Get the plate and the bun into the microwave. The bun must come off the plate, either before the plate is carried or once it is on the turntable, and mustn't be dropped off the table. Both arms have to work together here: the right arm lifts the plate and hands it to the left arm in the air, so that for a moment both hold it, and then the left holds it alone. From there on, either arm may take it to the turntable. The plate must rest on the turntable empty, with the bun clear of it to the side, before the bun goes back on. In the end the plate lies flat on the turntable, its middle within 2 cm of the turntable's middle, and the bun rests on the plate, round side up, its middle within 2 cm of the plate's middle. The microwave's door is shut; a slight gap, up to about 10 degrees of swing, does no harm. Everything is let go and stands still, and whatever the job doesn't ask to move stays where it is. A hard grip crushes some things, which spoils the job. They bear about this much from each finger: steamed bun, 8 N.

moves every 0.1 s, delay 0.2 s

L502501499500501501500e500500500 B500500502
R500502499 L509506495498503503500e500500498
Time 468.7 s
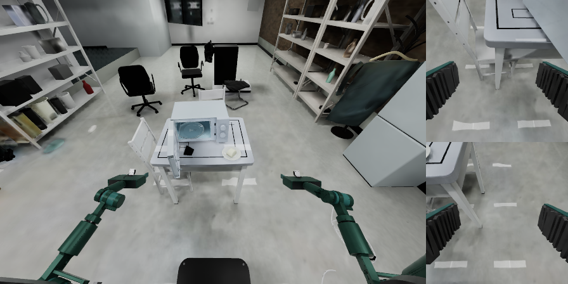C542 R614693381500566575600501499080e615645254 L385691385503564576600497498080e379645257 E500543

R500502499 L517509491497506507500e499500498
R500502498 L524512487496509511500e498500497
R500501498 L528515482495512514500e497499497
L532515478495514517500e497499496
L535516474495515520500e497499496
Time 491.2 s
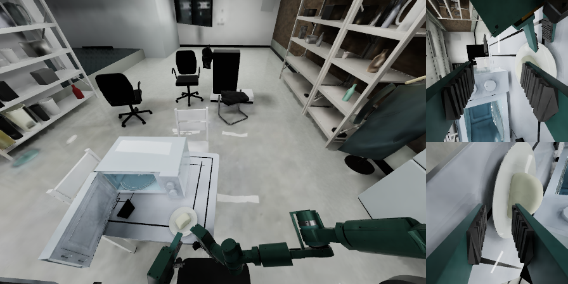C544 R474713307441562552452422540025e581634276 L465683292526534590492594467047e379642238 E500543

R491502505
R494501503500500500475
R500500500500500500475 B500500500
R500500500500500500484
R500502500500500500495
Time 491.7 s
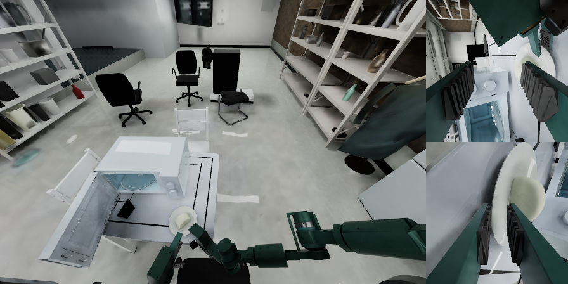C544 R471714308441561553453421539011e577633275 L465683292526534590492594467047e379642238 E500543

R499501500500500500495
R500501500500500500495
hold
hold
hold
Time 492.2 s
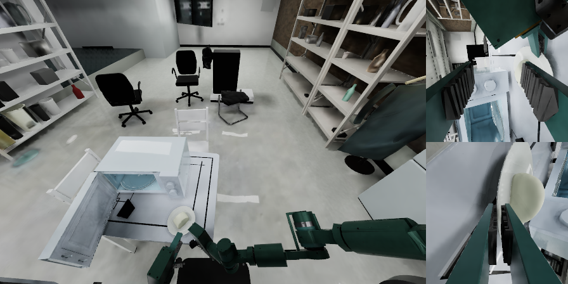C544 R470713308440560553454420539005e577633275 L465683292526534590492594467047e379642238 E500543

R503495497503500503495
R506491494505500507495
R507492494505500507496
R506492495506500506496
R506489495506500507497
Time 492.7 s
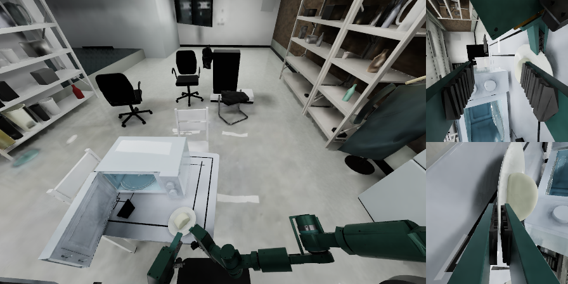C544 R472711307437554556459416536004e580635272 L465683292526534590492594467047e379642238 E500543

R506488495506500507497
R504493497504500504497
R503492496505500504497
R504489496506500507497
R505488495506499507497
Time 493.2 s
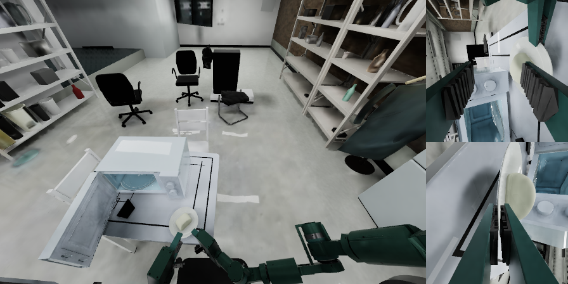C544 R476707305432542560468409528004e586638268 L465683292526534590492594467047e379642238 E500543

R504492497504499504497
R501497499e503502494
Re501502494
hold
hold
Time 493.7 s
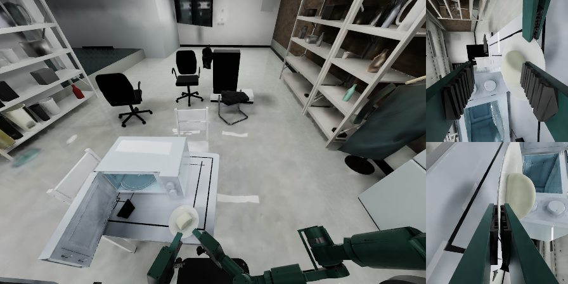C544 R477703303429533562475406521004e588639266 L465683292526534590492594467047e379642238 E500543

hold
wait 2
R501499503e504500504
R505495512500496499497e514498519
R510488521500492499497e528495538
R517482526500489499497e538488551
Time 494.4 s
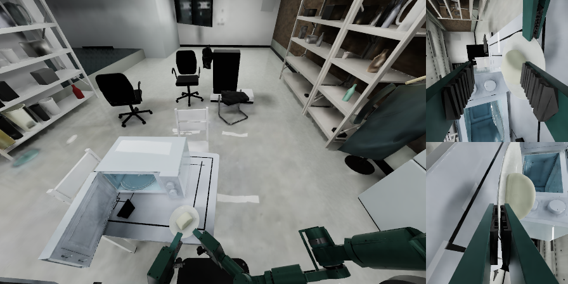C544 R477703304428533561475406521004e591639268 L465683292526534590492594467047e379642238 E500543

R520476523499487498497e543481556
R523471516498486498497e545475555
R524469509498486499497e542471548
R521473502499488499497e534473537
R514483500499493499497e521482522
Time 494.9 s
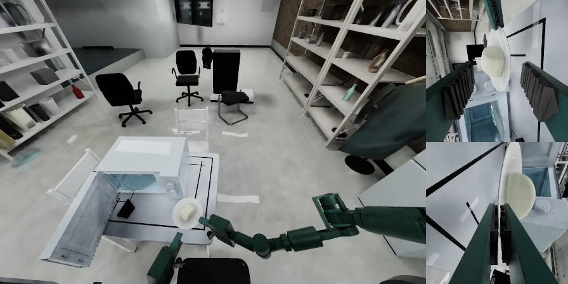C544 R486690313417536543468407517004e609631291 L465683292526534590492594467047e379642238 E500543

R506493501e509493508
hold
hold
hold
hold
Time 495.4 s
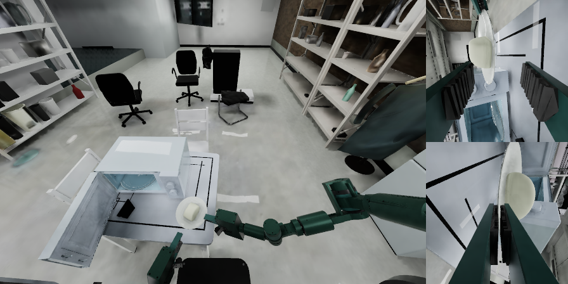C544 R492685313414538535465407515004e618624300 L465683292526534590492594467047e379642238 E500543

L505504512e505502507
L514510535499500499500e512504521
L516510541e513503524
L509504522e508502513
L503500505
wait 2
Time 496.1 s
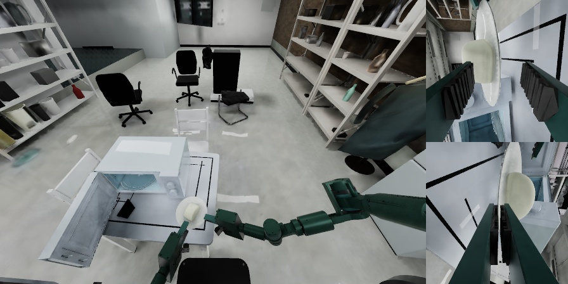C544 R492685313414538535465407515004e618624300 L470686304526534590492594466047e383643245 E500543

hold
L500501500500500500460
L500501500500500500460
L500500500500500500462
L500500501500500500473
L500500500500500500485
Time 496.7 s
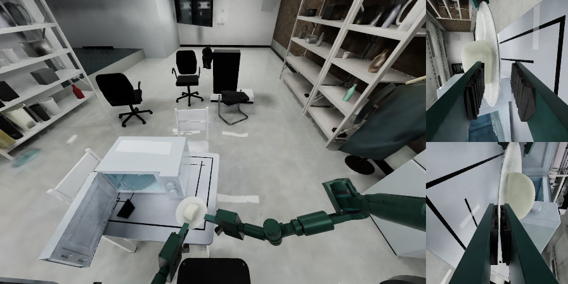C544 R492685313414538535466407515004e618624300 L470686304527534590493594466021e383643245 E500543

L500500500500500500495
L500500500500500500495
L500501500500500500495
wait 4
R500501500500500500531
R500501500500500500531
R500501500500500500524
R500500500500500500512
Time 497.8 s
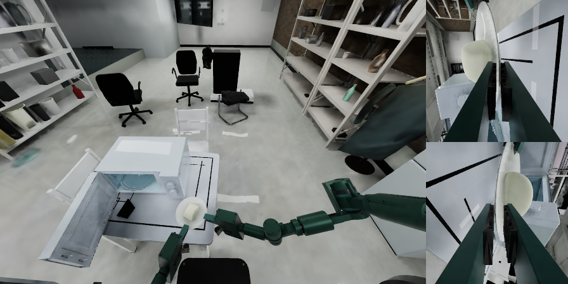C544 R491685313414537535466407515016e618624300 L470687304526535590493594466006e383643245 E500543

hold
hold
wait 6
R512495495e512498500
R535485486e534492502
R541484486e539489502
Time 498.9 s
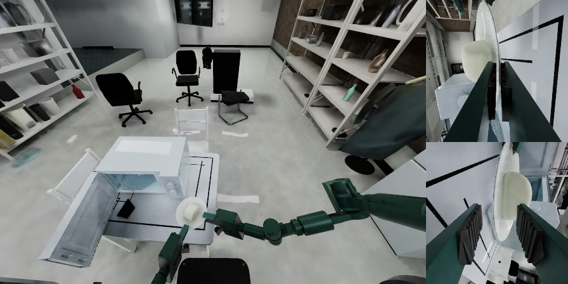C544 R492683313414537535466407514034e619624300 L470687304526535590493594466006e383643245 E500543

R523493492e520494501
R506499499
hold
hold
hold
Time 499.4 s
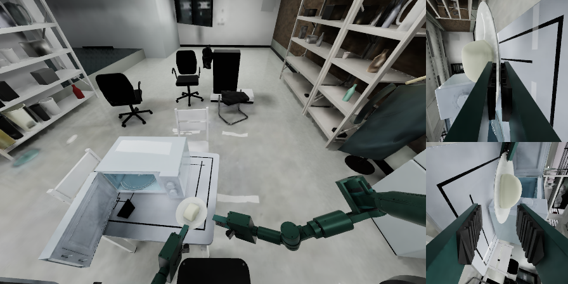C544 R503679308414537535466407515034e629621301 L470687304527535590493594466006e382643244 E500543

L491501502499497500495e498500499
L468504504498489499495e494499495
L440507505498479499495e491499490
L417508501498472500495e488498487
L405505493499468500495e485497485
L403501485500468501495e485496485
L412497480501471503495e486496486
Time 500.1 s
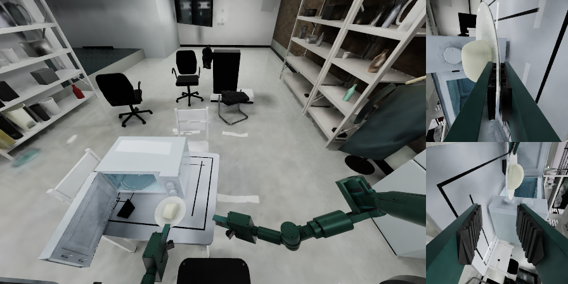C544 R503679308414537535466407515034e629621301 L442689305496537593506593463006e379642241 E500543

L431495480502477503495e489497489
L458495485502486502495e493498493
L484498494500495501495e497499497
L497500499
hold
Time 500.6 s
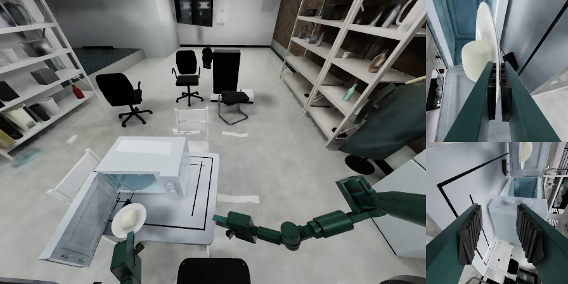C544 R503679308414537535466407515034e629621301 L408687296459534585517594470006e373641235 E500543

hold
hold
L500502504e501501501
L499505517501500501496e501501505
L498508534e502502511
L496510551501500502496e501502516
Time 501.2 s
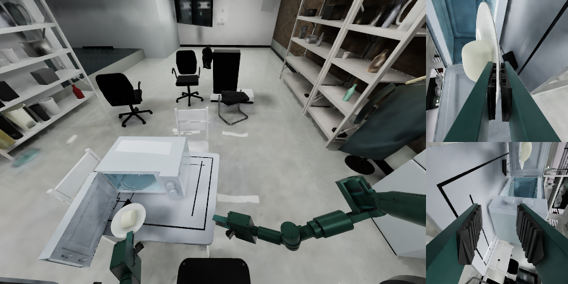C544 R503679308414537535466407515034e629621301 L407688298459535584518594470006e373641236 E500543

L493511563e502502519
L489510571500500502496e501502522
L485509577e501502524
L480507578499500500496e501501524
L477505576498500499496e501500524
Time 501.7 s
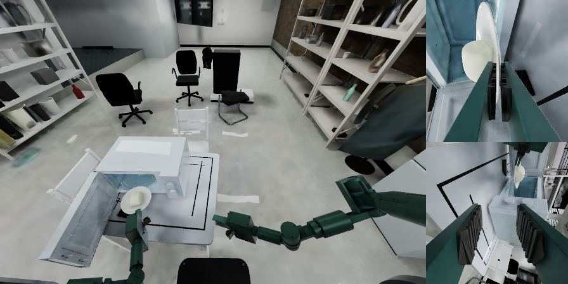C544 R503679308414537535466407515034e629621301 L403694328458533584514594470006e374642244 E500543

L474503570498500499496e502500523
L474502562498500498496e503499521
L476501553498499497496e503499519
L480500543499499497496e503499517
L485500531499500498496e501499512
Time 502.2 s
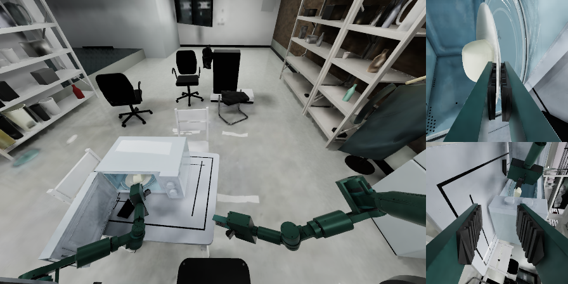C544 R503679308414537535466407515034e629621301 L390696364458537583516593467005e375642255 E500543

L492500517e500500506
L497500506e500500502
hold
hold
hold
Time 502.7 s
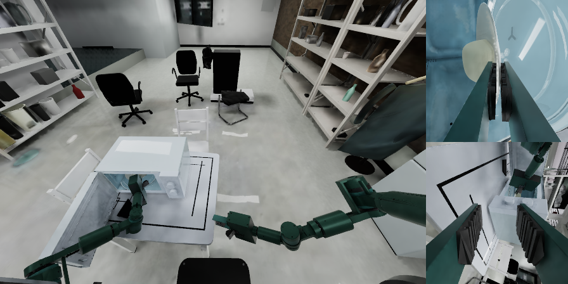C544 R503679308414537535466407515034e629621301 L384697374459539582519592465005e375641260 E500543

hold
L500506500499500498496
L500512499497500497496
L501509499497500498496
L501508500
L501510500498500499496
L500509499
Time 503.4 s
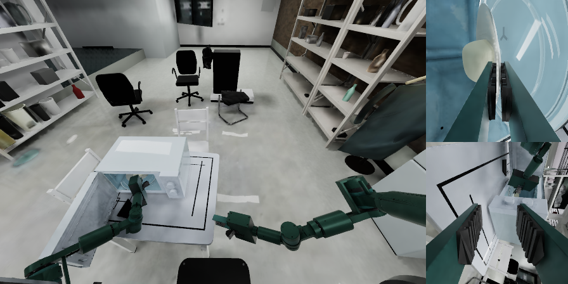C544 R503679308414537535466407515034e629621301 L385700374460543581521590463005e376641260 E500543

L500506500
L500504500500500500514
L500502500500500500511
L501500498500500500506
L502499497
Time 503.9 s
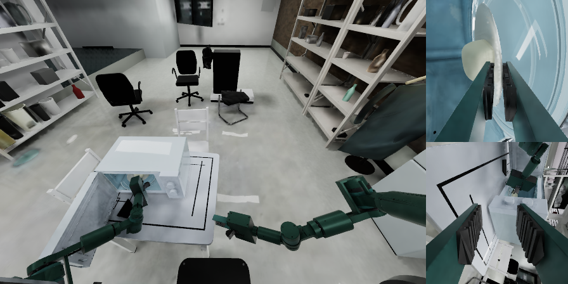C544 R503679308414537535466407515034e629621301 L385703374460544581521590461013e377641261 E500543

L503498494
L504497492
L504498490
L502499493
L502495495502499500500
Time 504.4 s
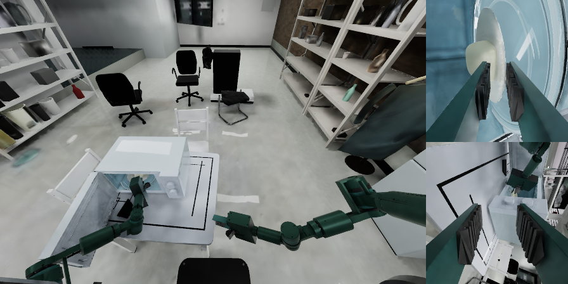C544 R503679308414537535466407515034e629621301 L386701372461544581521590462016e376641260 E500543

L503490494503499501500
L503488493503500501500
L503489493503500501500
L503489493502500501500
L503491494502500501500
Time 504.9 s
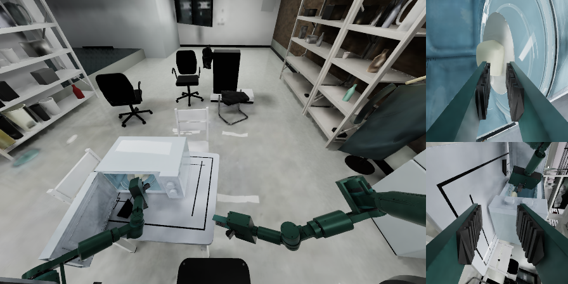C544 R503679308414537535466407515034e629621301 L388697369460540582520592466016e376642256 E500543

L501496497510492482500
L500500498518483463500
L500501499520481458500
L500501499520481457500
L500501499520481457540
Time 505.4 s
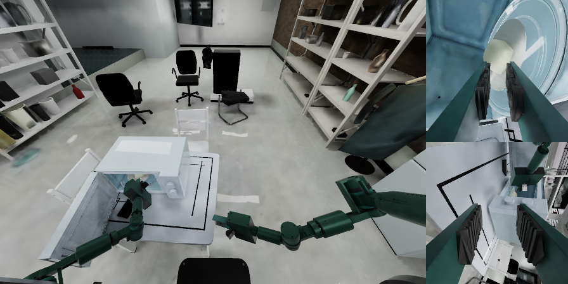C544 R503679308414537535466407515034e629621301 L389693368459537583555583490016e377643253 E500543

L501501500520481457540
L501501500520481458540
L500501499520481458540
L500501499511489476528
L500501499502498495517
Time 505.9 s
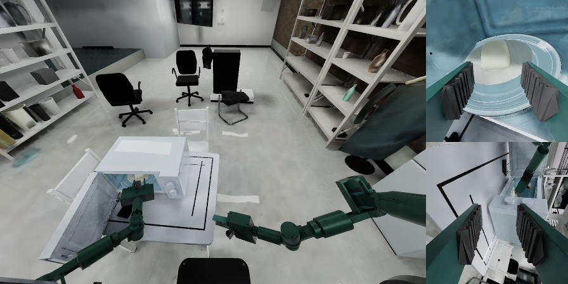C544 R503679308414537535466407515034e629621301 L389693368460537584591511539053e381644250 E500543

L500501500500500500506
hold
hold
hold
hold
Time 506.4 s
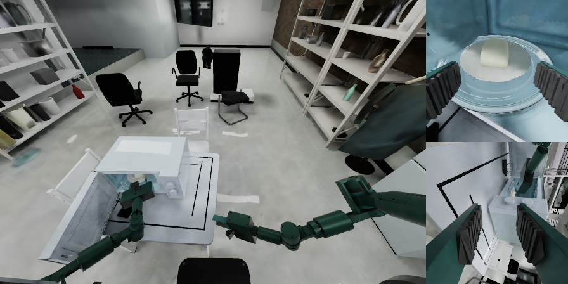C544 R503679308414537535466407515034e629621301 L388693367460537583589497545076e381644249 E500543

L495501511500503500500e493499506
L483502535500508500500e479496521
L470501550500510501500e470492531
L472498541500508501500e475492526
L487497519500503500500e488496512
L497499504
hold
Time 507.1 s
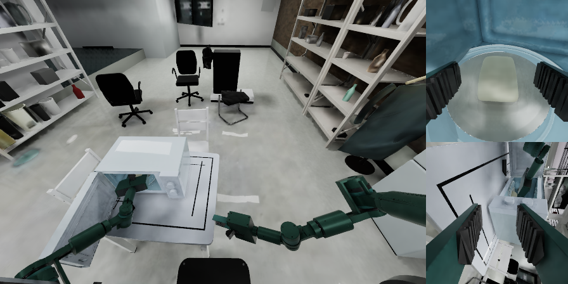C544 R503679308414537535466407515034e629621301 L379694383470538588594499533076e372641258 E500543

hold
hold
L499506509501501500500e500499508
L494515523501503500500e500496523
L491515526500504501500e500495525
L494506514e500497513
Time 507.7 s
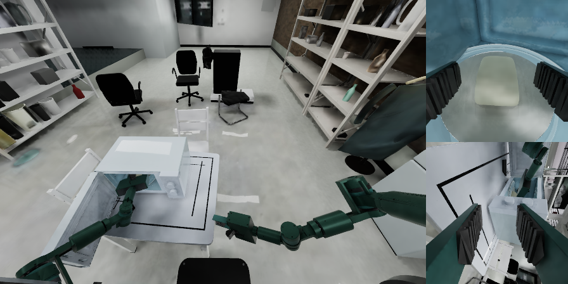C544 R503679308414537535466407515034e629621301 L378696386471537588595497532076e372641260 E500543

L499500504
hold
hold
hold
L500501500500500500471
L500501500500500500471
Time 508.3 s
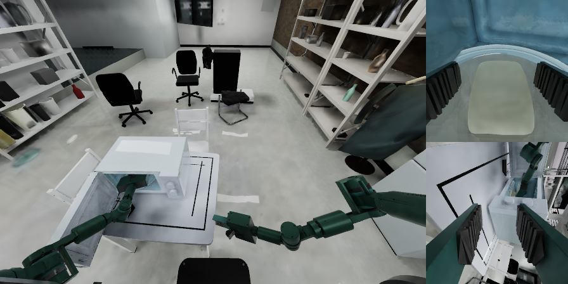C544 R503679308414537535466407515034e629621301 L376699391473537589595498530076e372639266 E500543

L500500500500500500480
L501500500500500500491
L500500500500500500495
hold
hold
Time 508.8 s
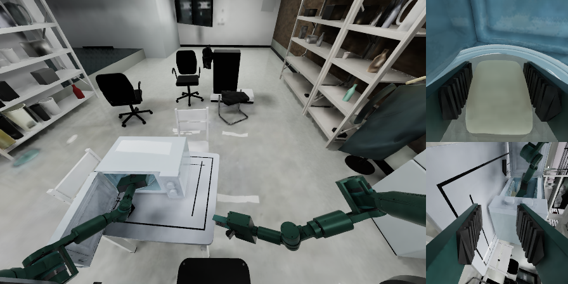C544 R503679308414537535466407515034e629621301 L376699391473537589595498530050e372639266 E500543

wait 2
L500494500
L500488500
L500487499
L500487499
L500491500
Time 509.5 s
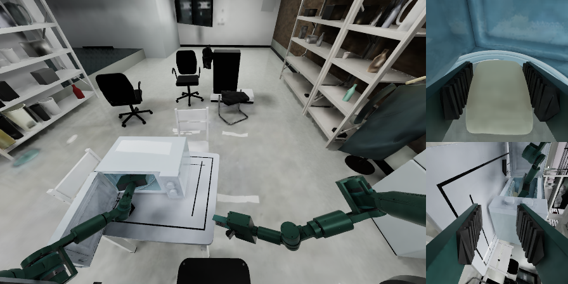C544 R503679308414537535466407515034e629621301 L377695392474537589596498529049e371639265 E500543

L499497500
hold
hold
hold
hold
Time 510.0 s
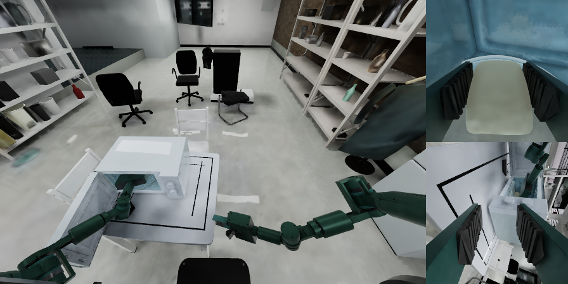C544 R503679308414537535466407515034e629621301 L377692392473537589596498529049e370639263 E500543

L503499492e498501494
L511496471501500502500e492501480
L521495444502500503500e485500465
L528497422e481498454
L528497412499501499500e480495451
L522498419498500498500e482493458
L512499445498499498500e488494473
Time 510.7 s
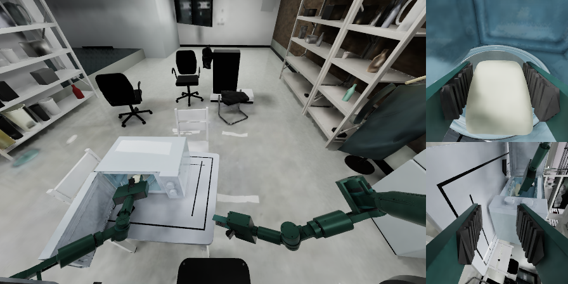C544 R503679308414537535466407515034e629621301 L386689367473534590596500529049e365639250 E500543

L504500477e495497489
L500500496
hold
hold
hold
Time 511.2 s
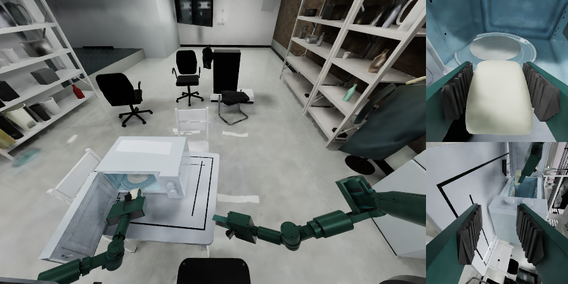C544 R503679308414537535466407515034e629621301 L391689348473537589596498530049e360637240 E500543

L498503510e500501506
L493507536500502501500e503503522
L484509565501502502500e507504539
L476507582e511502551
L472503584500499499500e511499554
L472498571e510496547
L481496545500499498500e506496530
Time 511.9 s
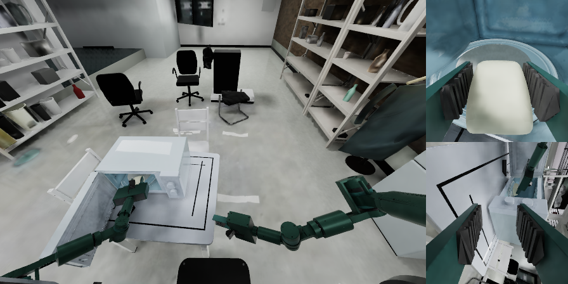C544 R503679308414537535466407515034e629621301 L383693375474537589596500528049e363638255 E500543

L493498518e503498513
L500500504
hold
hold
hold
